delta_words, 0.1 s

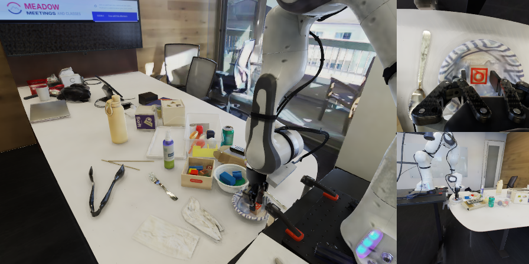R 225 613 611, 9 99 -10, -72 0 -70, 47. Camera 648, 1 46 89, 100 -2 0

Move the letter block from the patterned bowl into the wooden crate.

R left 2 down 11 near 1 cw 1 close 1
